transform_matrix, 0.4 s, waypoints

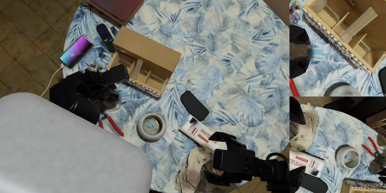R 277 -218 179, -20 36 -91, 87 50 1, 92. L 239 165 66, 27 -16 -95, -52 -85 0, 26. Camera 187 -37 917, 13 12 -98, 67 -74 0
right matrix: -0.456 0.866 -0.205 0.277 0.786 0.500 0.365 -0.218 0.418 0.005 -0.908 0.179; gripper: 0.092
left matrix: 0.811 -0.519 0.270 0.239 -0.494 -0.855 -0.159 0.165 0.314 -0.005 -0.950 0.066; gripper: 0.026

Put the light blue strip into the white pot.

right matrix: -0.454 0.867 -0.207 0.278 0.786 0.499 0.364 -0.223 0.419 0.002 -0.908 0.182
left matrix: 0.813 -0.530 0.242 0.241 -0.508 -0.848 -0.150 0.157 0.285 -0.001 -0.959 0.047; gripper: 0.025
